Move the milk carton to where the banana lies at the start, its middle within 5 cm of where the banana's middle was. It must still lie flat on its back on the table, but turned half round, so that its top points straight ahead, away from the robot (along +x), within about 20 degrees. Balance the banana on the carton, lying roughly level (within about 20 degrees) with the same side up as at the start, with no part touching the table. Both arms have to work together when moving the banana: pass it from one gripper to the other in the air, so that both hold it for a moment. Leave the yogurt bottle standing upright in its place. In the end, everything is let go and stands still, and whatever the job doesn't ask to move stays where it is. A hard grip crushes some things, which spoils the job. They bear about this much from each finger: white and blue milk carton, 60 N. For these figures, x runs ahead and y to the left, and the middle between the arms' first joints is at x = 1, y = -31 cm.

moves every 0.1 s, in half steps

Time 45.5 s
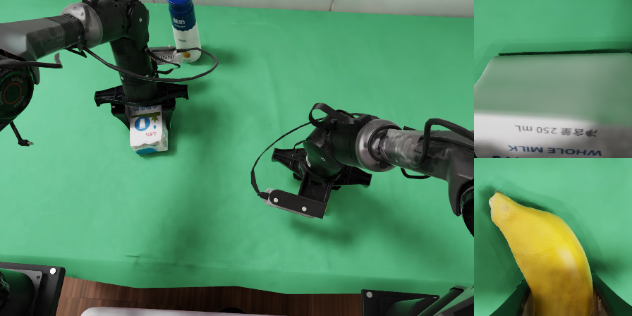C569 R535671305510599510405506531030 L456670331502595468599501510062

R504500502500504500490 L494496496496500500491
R504500500500504500490 L494496496496500500492
R502500500500504500491 L496496496
R502484500504502502490 L498472498508500501490
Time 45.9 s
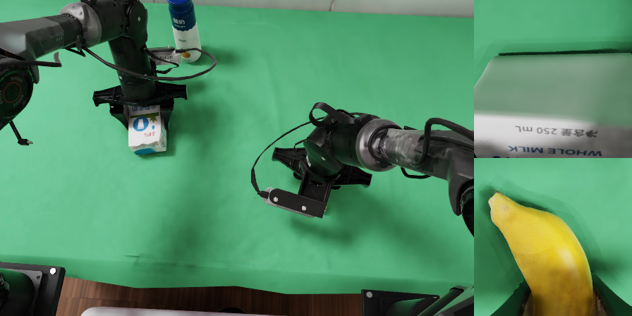C569 R535671305510599510405506532030 L455670331502594467599501510062

R502468500506500504490 L500448500518500503490
R502438500512500505490 L500428502526500502490
R502416498516500507490 L501418510532500502490
R505422492512500505490 L503442510526502502490
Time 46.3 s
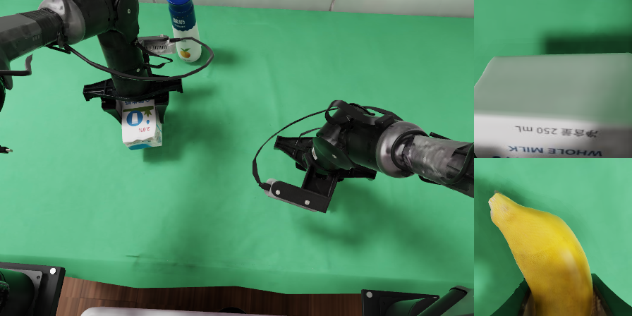C569 R534662308505598519406498533029 L455660330502597475599501511062

R507436486508500503490 L505468508516502503490
R505464484 L505488508510502501490
R503482484 L502494506508502501490
R501496486 L503494508508502499490
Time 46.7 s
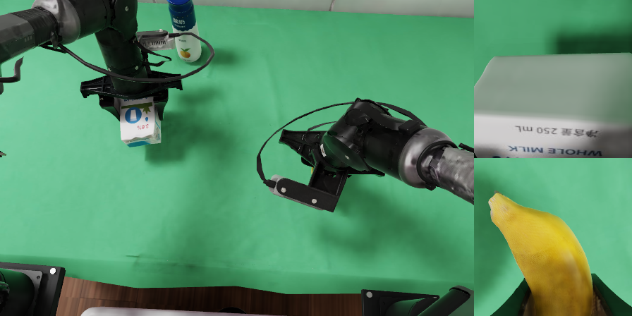C569 R535655308504597523406496533029 L455658330501598478599501511062

R501498486 L503494508508502499490
R499498486 L505494508508502499490
R499498486 L504494506
R501500488 L502498502
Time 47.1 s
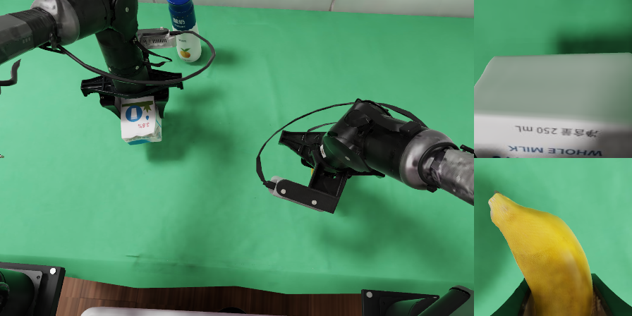C569 R535655307504597522406496533029 L455657331501598481600501510062

R501500492
R502502496
hold
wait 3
R508498505498516502490 L512500505502516500490
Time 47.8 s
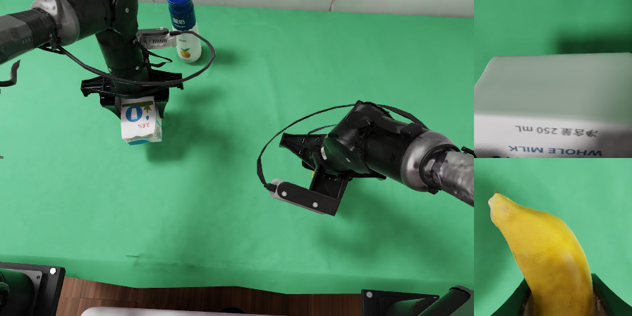C569 R535655306504598521406497533029 L455657331501598481600501510062

R517496513498532504490 L525500508504534500490
R527494518499554508490 L543502513508560499490
R536492528499570510490 L553506515508578499490
R538490530499578510490 L559508512508588499490
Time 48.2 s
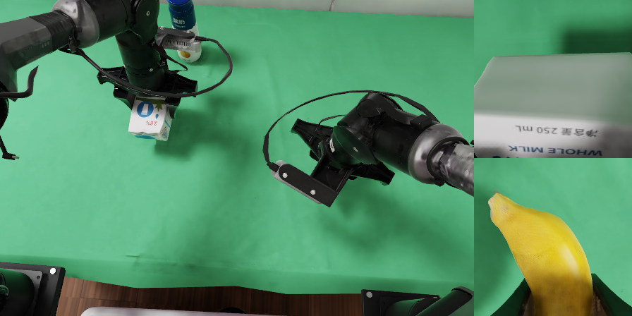C569 R539655308506598519415495552029 L461657333498599486599500485062

R540492529497580510490 L561508510508590501490
R542494527497580510490 L563508508506590502490
R544494525497580510490 L565508506506590504490
R544494523497580510490 L566508504506590506490
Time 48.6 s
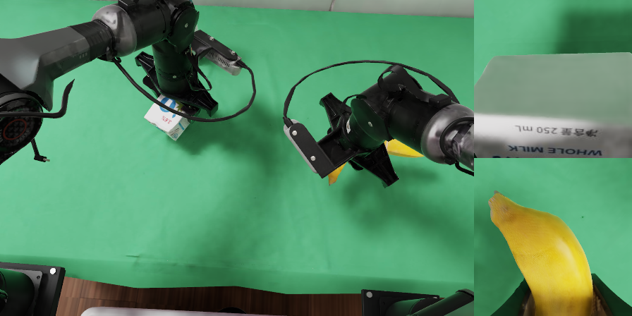C569 R546653312508599514449492586029 L473658335493600495576502435062

R544494523497580510490 L566506500506590506490
R543494521497580508490 L568506498507590508490
R543494521499580508490 L568504496507590508490
R545494519499580508490 L570504491507590510490
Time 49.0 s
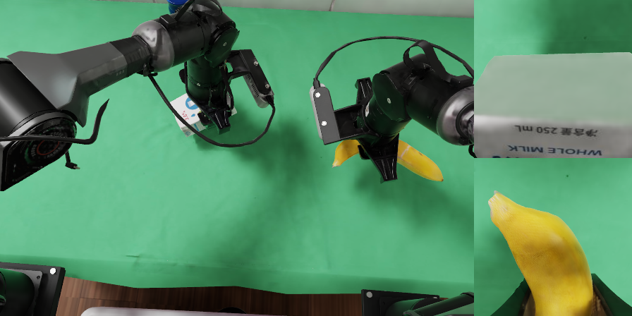C569 R553652314509599509490492599029 L485659334491600503536506407062

R547494519499580508490 L569504489507590512490
R547494517499580508490 L571504487509590511490
R547492517499580508490 L571504485509590513490
R547492515499580508490 L573502483509590513490
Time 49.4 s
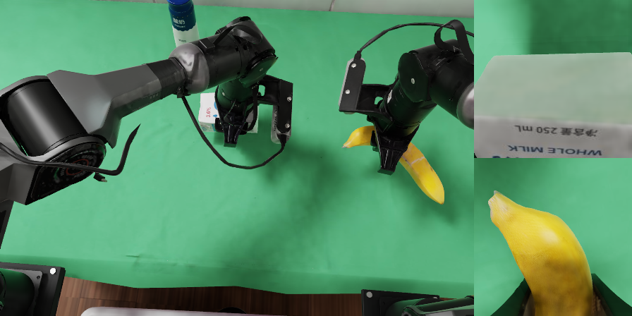C569 R561651316508600505532493594029 L497659331490599513486511402062

R547492513498580506490 L575502481509590513490
R547494511496582506490 L575500475509588515490
R547492511496582506490 L574500473511588517490
R549492511498582506490 L572500469511588519490
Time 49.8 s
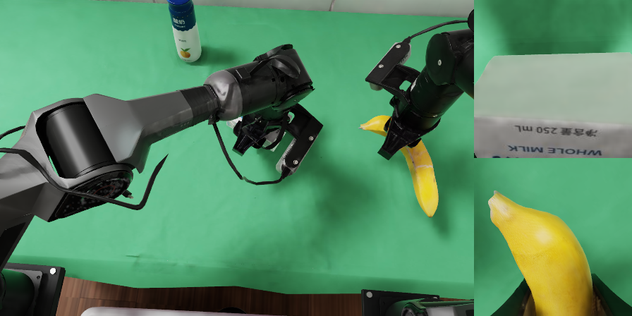C569 R568649317507600500569495572029 L509659327493597522441513421062

R549492509498580506490 L574498465513588519490
R549492507498580506490 L574498463513588519490
R549492507496580506490 L574498459515586521490
R548490505496580506490 L573498457515586521490
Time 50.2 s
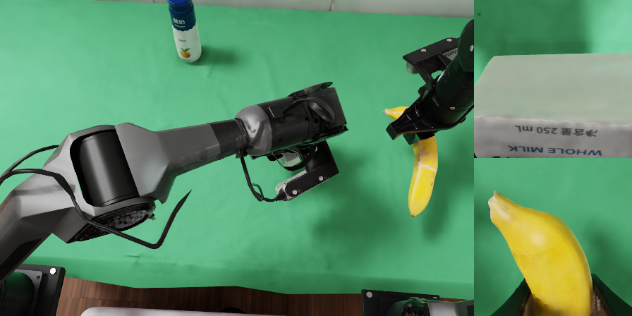C569 R575648317503600497593498536029 L522660320497595531410510459062

R548490505496580504490 L573500453516586523490
R544492503496572504490 L573510453516584523490
R540494503498564504490 L573520453516582523490
R526496504498540502490 L552536473509556517490
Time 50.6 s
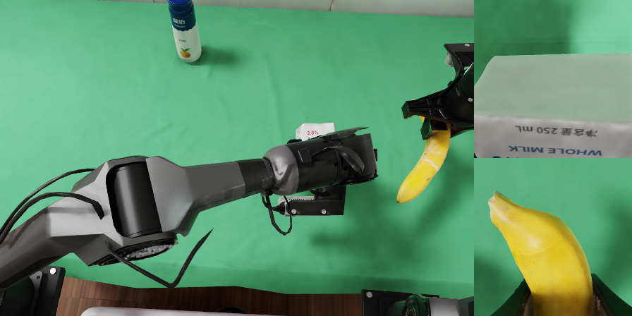C569 R581647317500600495600500503029 L533661313502593537400503499062

R514498505500522500490 L534548492503530512490
R506500506500510500490 L514546507500510506490
R506500506 L505540512
R506502506 L499524512
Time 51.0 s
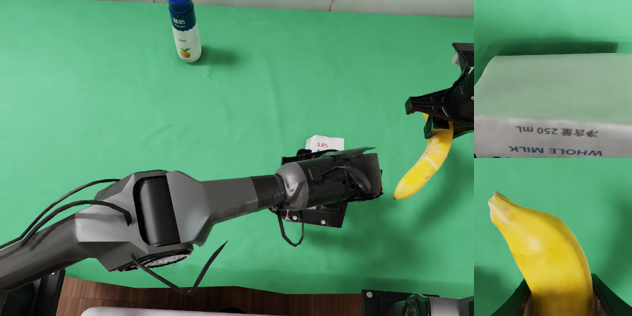C569 R582646317499600494600500495029 L537669310503593537401498513062

R506502506 L501508512
R504500506 L499508510
R504500504 L499508510
L499508510
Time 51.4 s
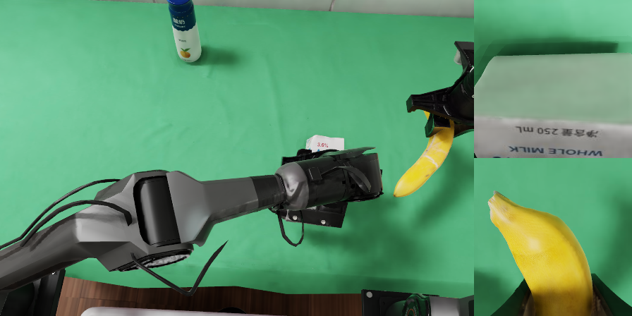C569 R583646317499600495600500493029 L537669310503593537401498513062

L499508510
L499508510
L499506508
L498506506
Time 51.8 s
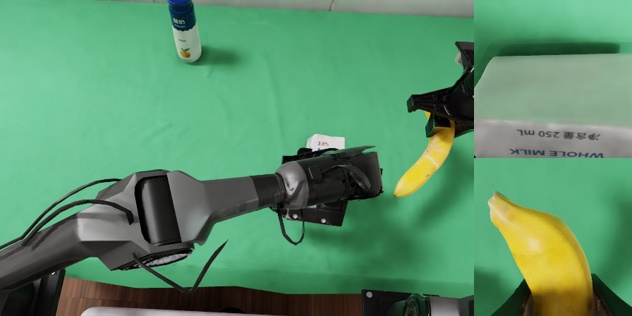C569 R583646317499600495600500493029 L538669311503593537401498513062

L496506504
L496504504
L496504502
L496504502
